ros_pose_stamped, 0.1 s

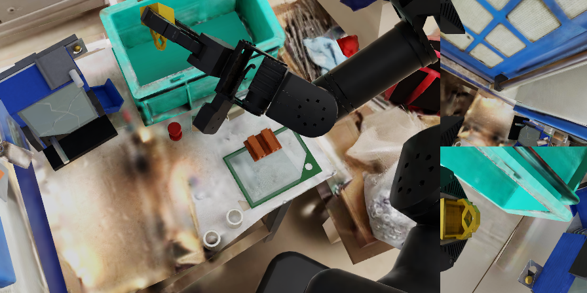R 541 -418 216, 95 -24 -19, 29 50 82, 52. L 265 227 540, 56 -11 -82, -18 -98 1, 108. Camera 178 19 1032, 16 -31 -94, -88 -47 0
right_pose: {position: {x: 0.5411, y: -0.4182, z: 0.2158}, orientation: {x: 0.446, y: 0.629, z: 0.230, w: 0.594}}
right_gripper: {position: 0.0525}
left_pose: {position: {x: 0.2650, y: 0.2274, z: 0.5399}, orientation: {x: 0.950, y: -0.082, z: 0.298, w: 0.032}}
left_gripper: {position: 0.1078}

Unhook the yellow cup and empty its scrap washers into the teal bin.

right_pose: {position: {x: 0.5407, y: -0.4158, z: 0.2164}, orientation: {x: 0.518, y: 0.569, z: 0.303, w: 0.563}}
right_gripper: {position: 0.0119}
